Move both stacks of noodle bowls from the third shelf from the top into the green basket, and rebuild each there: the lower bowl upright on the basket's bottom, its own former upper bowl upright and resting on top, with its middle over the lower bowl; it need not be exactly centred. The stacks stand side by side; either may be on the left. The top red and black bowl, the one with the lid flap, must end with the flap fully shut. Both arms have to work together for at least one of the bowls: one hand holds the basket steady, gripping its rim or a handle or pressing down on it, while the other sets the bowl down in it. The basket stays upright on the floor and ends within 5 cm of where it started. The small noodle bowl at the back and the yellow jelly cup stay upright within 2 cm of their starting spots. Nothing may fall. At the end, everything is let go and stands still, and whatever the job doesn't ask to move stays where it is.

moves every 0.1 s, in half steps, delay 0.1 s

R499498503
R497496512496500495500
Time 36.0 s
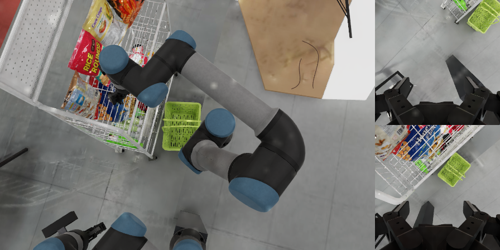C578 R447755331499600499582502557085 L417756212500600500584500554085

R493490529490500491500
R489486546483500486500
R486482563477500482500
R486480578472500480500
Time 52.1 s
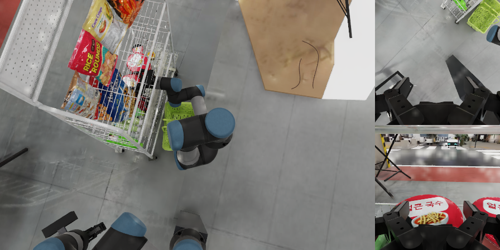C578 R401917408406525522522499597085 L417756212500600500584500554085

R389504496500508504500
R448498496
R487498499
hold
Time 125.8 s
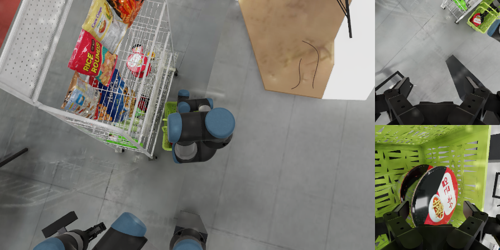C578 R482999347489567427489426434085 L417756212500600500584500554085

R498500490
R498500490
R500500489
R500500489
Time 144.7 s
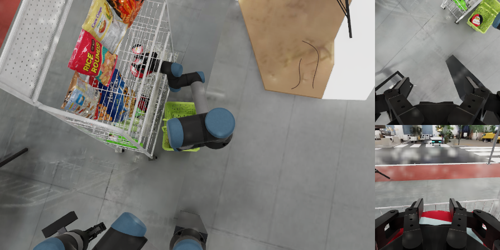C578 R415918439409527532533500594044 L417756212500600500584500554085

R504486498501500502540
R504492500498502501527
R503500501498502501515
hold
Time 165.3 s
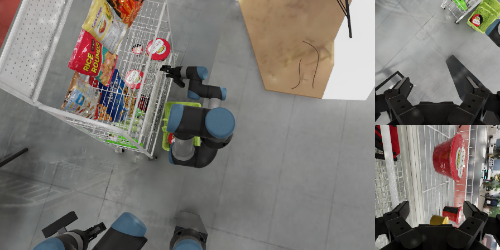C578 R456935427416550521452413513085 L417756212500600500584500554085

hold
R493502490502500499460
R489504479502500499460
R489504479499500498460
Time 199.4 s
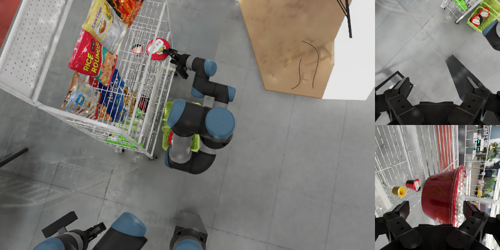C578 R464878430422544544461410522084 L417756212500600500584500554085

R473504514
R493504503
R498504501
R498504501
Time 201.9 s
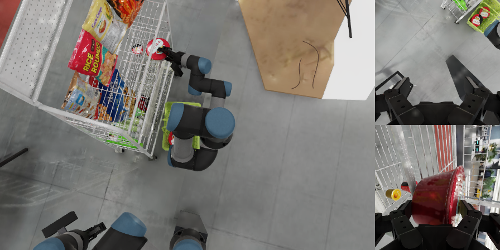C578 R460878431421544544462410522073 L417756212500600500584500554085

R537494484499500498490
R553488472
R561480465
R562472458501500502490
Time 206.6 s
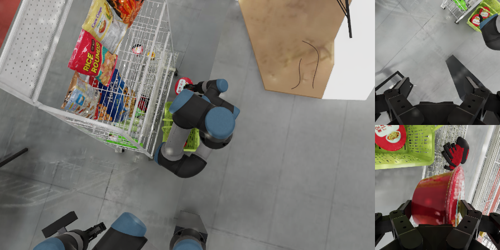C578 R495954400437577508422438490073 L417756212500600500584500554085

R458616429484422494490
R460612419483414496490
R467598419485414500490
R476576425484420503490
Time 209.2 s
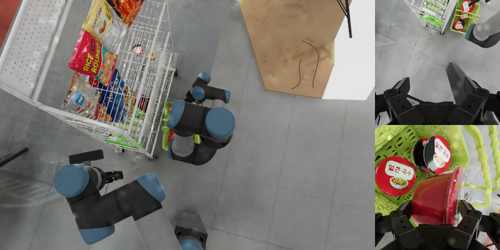C578 R487979379452574452448432448073 L435753269499600504600501510085

L655496681504548500500
L683498671504548500500
L708498656504550500500
L732500637504550500500
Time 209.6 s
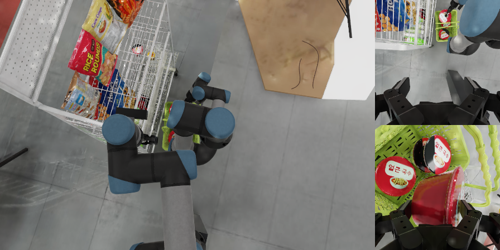C578 R487979379452574452448432448073 L464752297500600507599501483085

L748502614506550499500
L762504587506548498500
L772506558506548498500
L774508529503548497500
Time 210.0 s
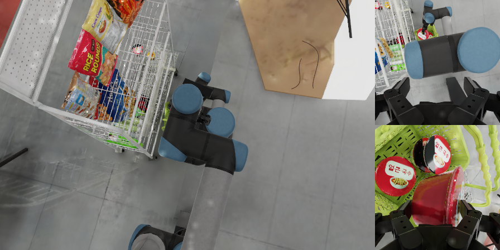C578 R487979379452574452448432448073 L511753314503599509588501453085

L772508504503546497500
L759510479503542497500
L746510458503540497500
L725512441501538497500
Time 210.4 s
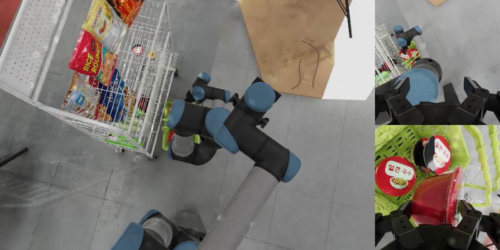C578 R487979379452574452448432448073 L564755310509599509570501428085

L703510431501534497500
L676510428501528497500
L648508429501524497500
L617508438501520497500
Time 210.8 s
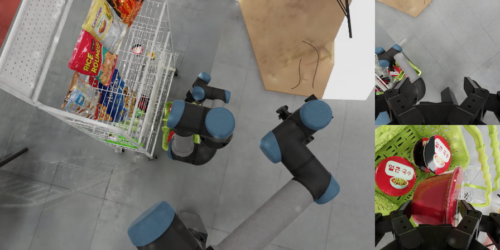C578 R487979379452574452448432448073 L595757297512599508556500417085

L586506452502516499500
L553504471502508499500
L525502487
L507500497
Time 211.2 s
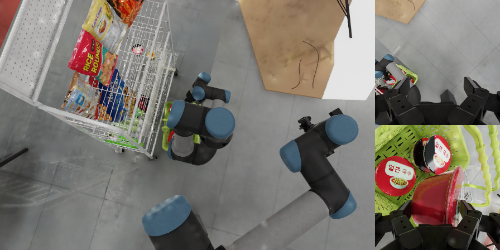C578 R487979379452574452448432448073 L604757292512599508551501414085

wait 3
L505506502
L509516511499498503500
L519534524499494507500
L528552538500488511500
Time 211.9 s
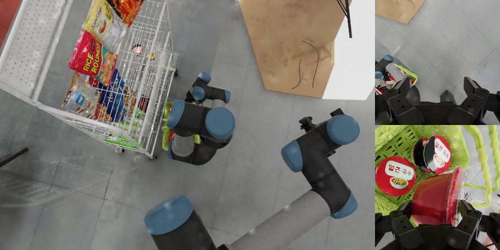C578 R487979379452574452448432448073 L606761295510599508553502415085

L533574551499484513500
L538594562500482515500
L542616571502478519500
L542636578502476521500
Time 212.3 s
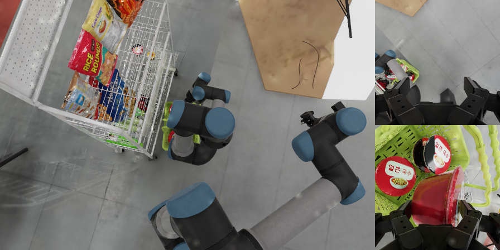C578 R487979379452574452448432448073 L613779306498600509562508422085

L539658584504474524500
L533680586502472525500
L524700585506472528500
L514720581506470528500
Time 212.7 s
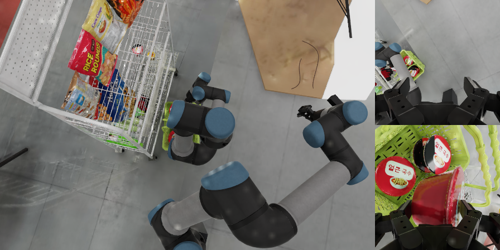C578 R487979379452574452448432448073 L619812321480598510572521434085

L500736576508472529500
L485752570511470530500
L467764560512472532500
L449772548514472531500
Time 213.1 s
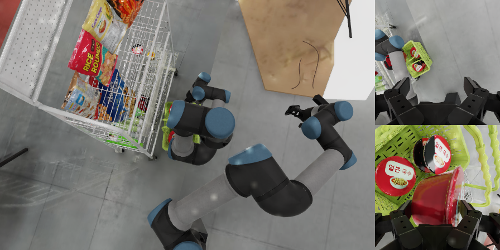C578 R487979379452574452448432448073 L616858332460591511577540450085

L430776535513476529500
L413776520515476530500
L396772506515478530500
L381762493515480530500
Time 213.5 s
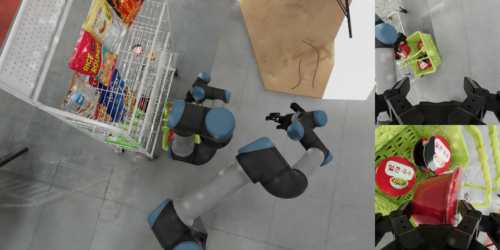C578 R487979379452574452448432448073 L603902336444582512574556464085

L368750481514484527500
L361736471516484526500
L354718461515486524500
L353698453515488524500
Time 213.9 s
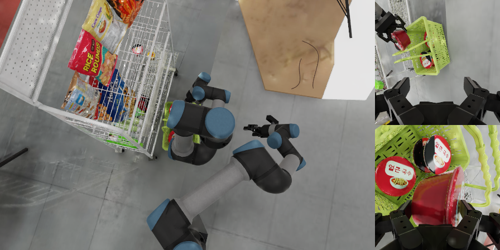C578 R487979379452574452448432448073 L579946331430570513567571477085

L355674447513492520500
L363652446512492519500
L375628448511494515500
L391606454510494513500
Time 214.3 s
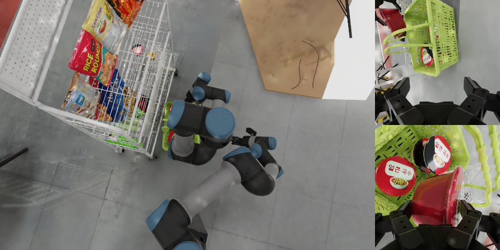C578 R487979379452574452448432448073 L553977320421559515558581487085

L408582459507496510500
L430558469506498508500
L456536480502500506500
L479516492
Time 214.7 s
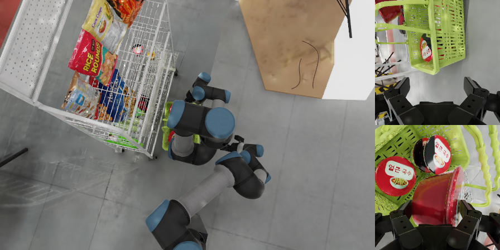C578 R487979379452574452448432448073 L542987315418555516554584490085

L492506497
L496502500
hold
hold
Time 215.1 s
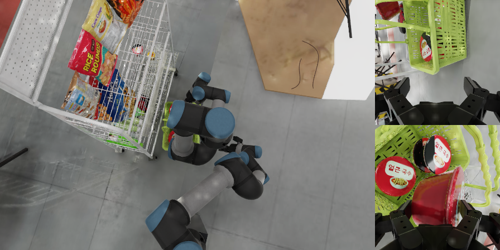C578 R487979379452574452448432448073 L541987315418555516554584490085

L495500498
L495500498
hold
hold
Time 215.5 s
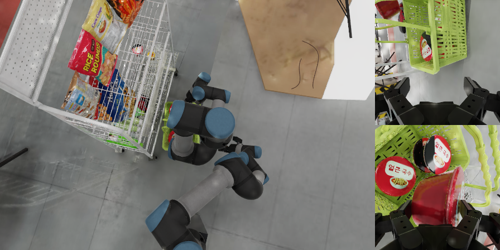C578 R487979379452574452448432448073 L541987315418555516554584490085

hold
L486512508500498496500
L445540524500494489500
L394574537500490480500
L358592540500488476500
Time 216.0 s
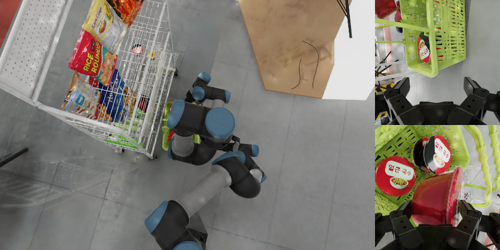C578 R487979379452574452448432448073 L532993319421560513559580492085

L358584529502488475500
L395558515502492484500
L450528504501496493500
L487510499
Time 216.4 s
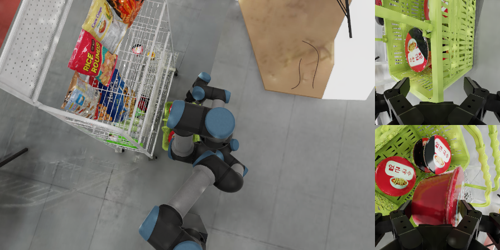C578 R487979379452574452448432448073 L513999323428568510568573497085

L498502496
L498502494
L498502496
hold
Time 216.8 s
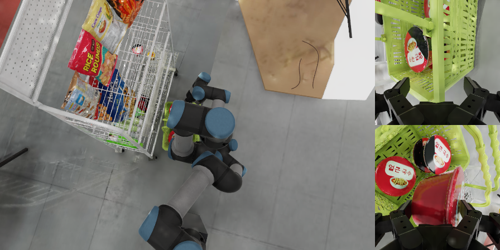C578 R487979379452574452448432448073 L513999323428568510568573497085

hold
L499502498500500500460
L499502498500500500460
L499502498500500500460
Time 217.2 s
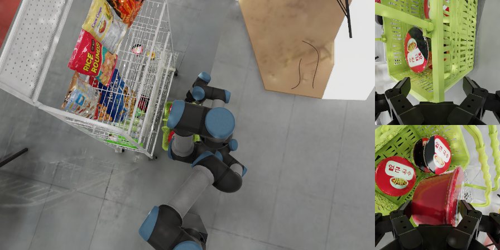C578 R487979379452574452448432448073 L513999323428568510568573497061

L499502498500500500460
L499502498500500500460
L499500498500500500460
L499500498500500500473
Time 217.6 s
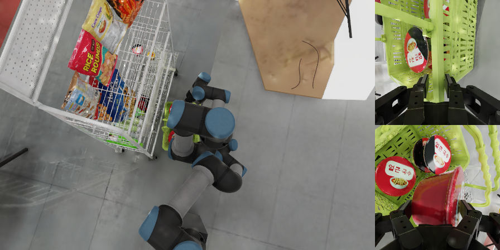C578 R487979379452574452448432448073 L513999323428568510568573497018

L500500500500500500482
L503498501500500500482
L503500501500500500482
hold
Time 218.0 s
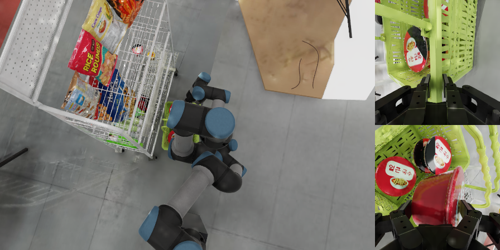C578 R487979379452574452448432448073 L512999323428568510568573497018

L503498503
hold
hold
L503498503
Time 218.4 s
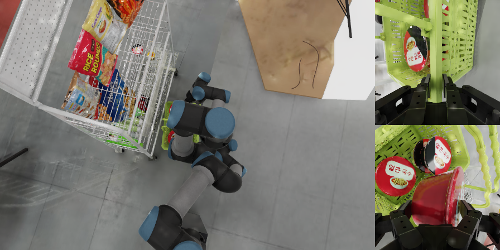C578 R487979379452574452448432448073 L512999322428568510568573497018

L503498503
L503498503
L503498503
L503498503
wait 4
R500510496500502500490
R500522491499504498490
R499532487499506498490
R498532486500508500490
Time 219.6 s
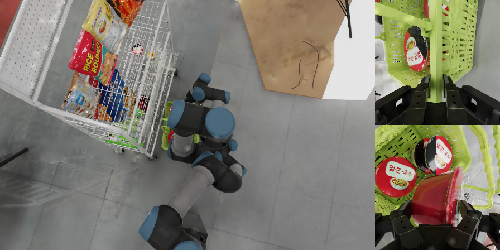C578 R487982378452574453447433448073 L512999323428568510568573497018

R500532485500508500490
R502532484500508500490
R500532485500508500490
R498524486
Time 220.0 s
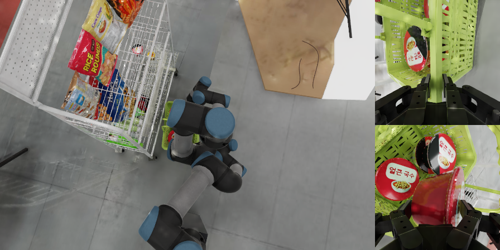C578 R488987376450575456445433450073 L513999323428568510568573497018

R499524487498506501490
R500528489497506499490
R502534488497508499490
R500534489500508500490
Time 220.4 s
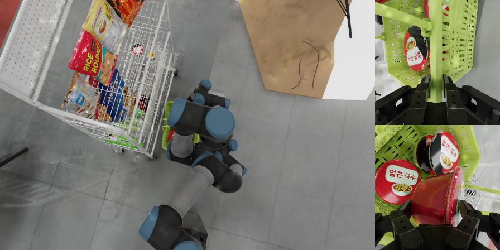C578 R488992375449575457443433452073 L513999323428568510568573497018

R500534489500508500490
R500534489500508500490
R500530489500508500490
R500530491500508500490
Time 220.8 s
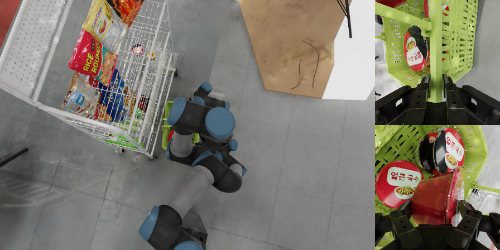C578 R488997374448575460440434454073 L513999323428568510568573497018

R499532494498508501490
R499534494498508501490
R501530497500508500490
R501526497500506500490
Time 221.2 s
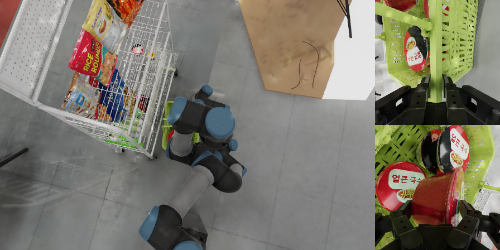C578 R488999373446575462438434457073 L513999323428568510568573497018

R501524497500506500490
R501516497
R502514499
R499514498498504501490
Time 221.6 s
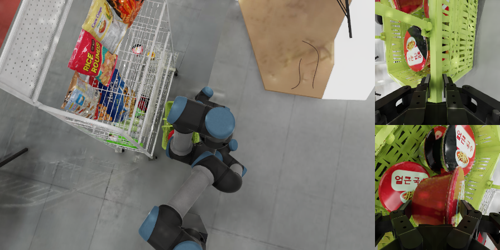C578 R488999373446575463437434458073 L513999323428568510568573497018

R499518498
R500516500500506500490
R503516501
R501514502
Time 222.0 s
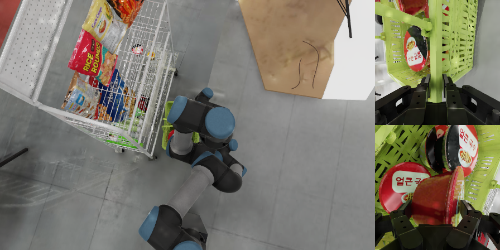C578 R488999373445576465436434460073 L513999323428568510568573497018

R500512500500504500490
R500510500
R500510500
R499508498
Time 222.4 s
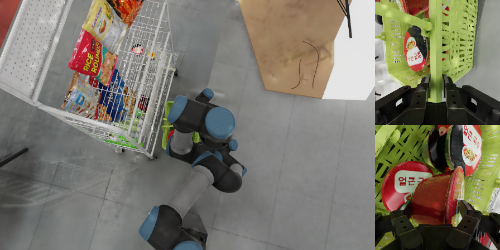C578 R488999373445576465435435460073 L513999323428568510568573497018

R500506500
R500506500
R500508500498504501490
R501506502
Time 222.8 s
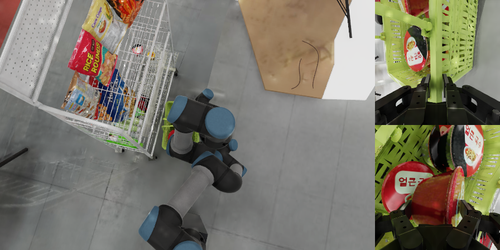C578 R488999373444576465435435461073 L513999323428568510568573497018

R501506502
R501506502
R501506502
R501506502
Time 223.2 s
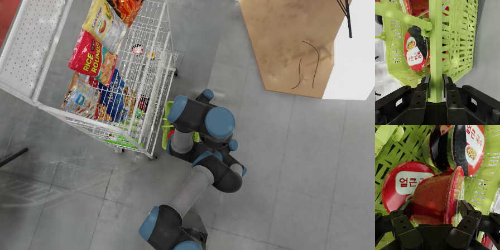C578 R488999373444575466435434462073 L513999323428568510568573497018

R501506502500502500490
R501506502
R501506502500504500490
R501506502
